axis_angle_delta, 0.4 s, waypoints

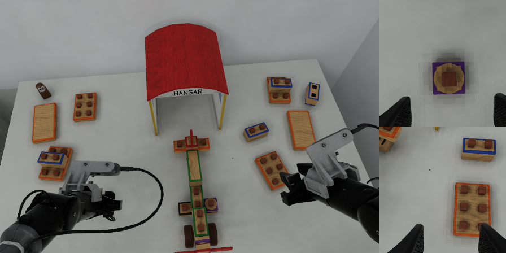R 234 -206 186, 60 22 -77, 33 -94 0, 42. L 258 232 66, 34 -5 -94, -14 -99 1, 60. Camera 31 36 772, 50 -6 -86, -11 -99 0

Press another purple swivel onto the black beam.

right position: 0.1 0.0 0.1; rotation: -0.57 -0.81 0.16 0.3; gripper: 4.3
left position: 1.8 -0.1 -4.6; rotation: 0.07 0.07 -0.99 0.5; gripper: 6.2
